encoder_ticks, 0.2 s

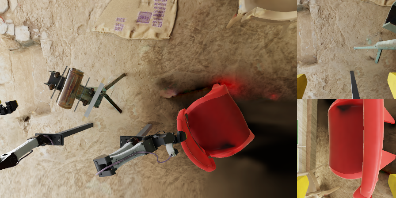R joints -69 63 27 -13 20 84, 53 -595 784, -9 -70 -70, -37 68 -63, 94. L joints 13 78 97 -84 5 11, 275 360 993, 43 1 -90, 2 -100 0, 94. Camera 319 -582 2003, -3 14 -99, 0 -99 -14
1266,2761,2358,1898,2272,3007,94,2198,2937,3153,1094,2105,2170,94

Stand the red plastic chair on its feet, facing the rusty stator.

1269,2780,2346,1931,2303,3057,94,2198,2937,3153,1094,2105,2170,94
